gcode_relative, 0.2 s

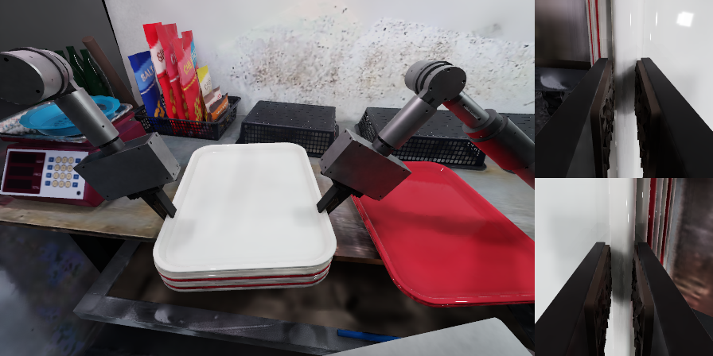R 418 -200 89, 6 49 -87, -12 -86 -50, 8. L 464 140 89, -4 -30 -95, -12 -94 31, 9. Base. Head -11 37. Camera 80 -11 448, 78 -14 -61, -17 -98 0

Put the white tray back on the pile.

T1 G91 G1 X0.2 Y0.0 Z-2.0 A0.0 B0.0 C0.0 S0.0
T2 G91 G1 X0.0 Y0.1 Z-2.2 A0.0 B0.0 C0.1 S0.0
